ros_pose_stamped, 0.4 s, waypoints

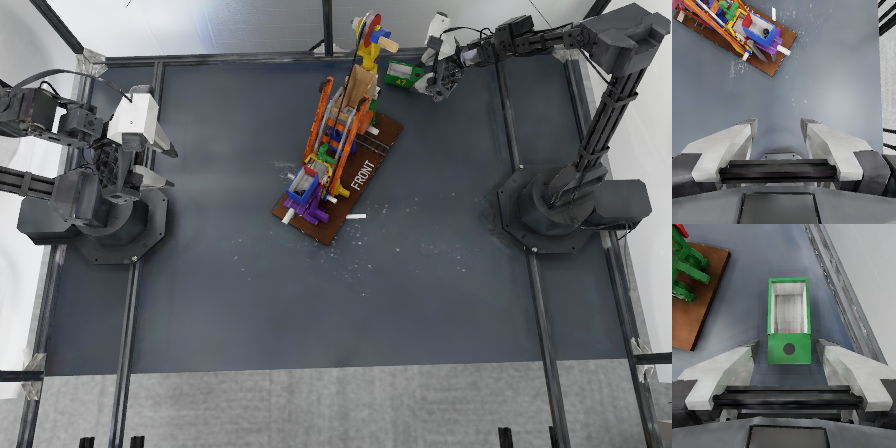R 341 -212 33, 20 67 -71, 96 -29 -1, 61. L -6 265 299, -1 -50 -87, -100 3 0, 48. Camera -319 -13 968, 30 1 -95, -2 -100 -1
right_pose: {position: {x: 0.3411, y: -0.2121, z: 0.0334}, orientation: {x: -0.743, y: -0.550, z: -0.303, w: 0.229}}
right_gripper: {position: 0.0615}
left_pose: {position: {x: -0.0062, y: 0.2650, z: 0.2987}, orientation: {x: 0.674, y: -0.692, z: 0.181, w: 0.185}}
left_gripper: {position: 0.0476}

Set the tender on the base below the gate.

right_pose: {position: {x: 0.3427, y: -0.2093, z: 0.0304}, orientation: {x: -0.744, y: -0.550, z: -0.304, w: 0.228}}
right_gripper: {position: 0.0620}
left_pose: {position: {x: -0.0062, y: 0.2652, z: 0.2989}, orientation: {x: 0.674, y: -0.692, z: 0.181, w: 0.185}}
left_gripper: {position: 0.0471}
